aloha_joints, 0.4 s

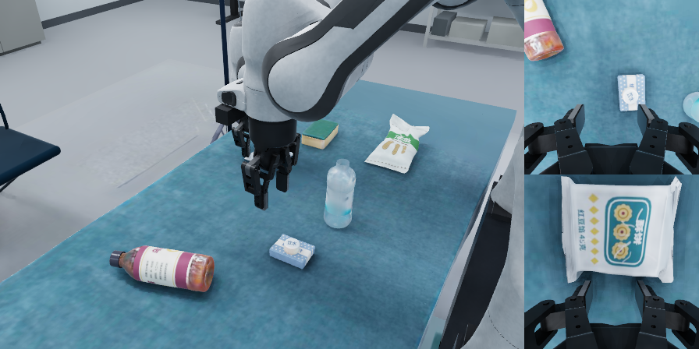R joints 35 44 -27 -100 25 138 136, 649 -138 23, 0 -3 -100, 9 100 -3, 45. L joints 23 -13 -31 -151 -11 139 -39, 413 193 171, 0 0 -100, -11 -99 0, 55. Camera 123 743 621, 41 -72 -55, -87 -49 0
[0.398, -0.231, -0.549, -2.636, -0.190, 2.426, -0.674, 0.64, 0.605, 0.773, -0.464, -1.747, 0.437, 2.410, 2.366, 0.53]

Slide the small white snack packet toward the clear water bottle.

[0.398, -0.231, -0.549, -2.636, -0.190, 2.426, -0.674, 0.65, 0.723, 0.514, -0.469, -2.173, 0.440, 2.598, 2.293, 0.53]
